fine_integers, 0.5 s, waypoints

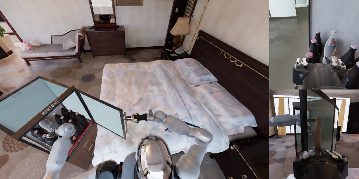R 388 151 419, -2 99 -14, 100 2 0, 17. L 289 814 347, 15 83 -53, 99 -16 2, 56. Camera -68 73 1261, 70 0 -72, 1 -100 1
38849,15129,41939,-12962,-13237,-11269,1723,28851,81445,34718,-17578,-15104,-9931,5555

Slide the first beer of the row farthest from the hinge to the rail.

39131,14937,42038,-13004,-13217,-11349,0,26101,81654,33833,-17048,-15526,-9321,5610
